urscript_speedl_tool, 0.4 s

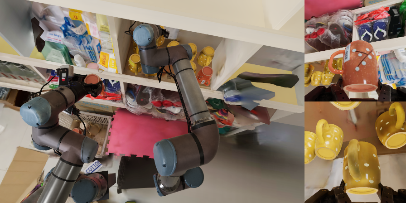R 88 723 677, 28 64 72, -93 0 36, 60. L -206 698 352, 31 64 70, -91 -1 41, 64. Camera 920, 7 94 35, 100 -7 0

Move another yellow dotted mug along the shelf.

speedl(in_tool([0.025, -0.002, 0.023, 0.00, 0.00, 0.00]), a=5) # right
rq_move(197) # right
speedl(in_tool([0.000, 0.000, 0.000, 0.00, 0.00, 0.00]), a=5) # left
rq_move(186) # left
